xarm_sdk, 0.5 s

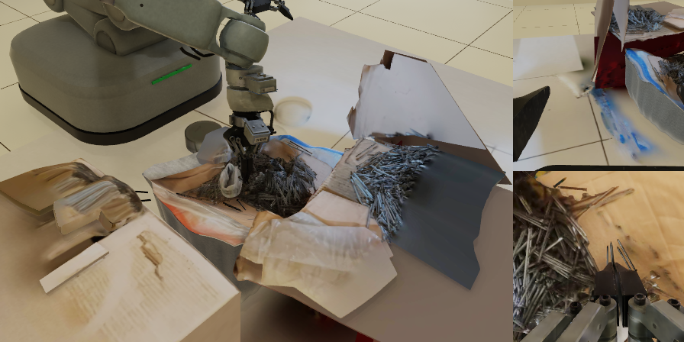R 571 -242 252, 21 -24 -95, -35 -92 15, 3. L 298 197 395, 95 -18 -26, -18 -98 2, 101. Camera 1104 -808 927, -51 57 -64, 75 67 1
right.set_servo_cartesian([571.3, -241.8, 252.1, 170.9, -15.8, -18.4])
right.set_gripper_position(24)
left.set_servo_cartesian([297.9, 197.1, 395.0, 175.4, -75.0, -5.8])
left.set_gripper_position(850)

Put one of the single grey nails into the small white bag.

right.set_servo_cartesian([504.7, -222.3, 247.0, 179.7, -16.3, -31.4])
right.set_gripper_position(0)
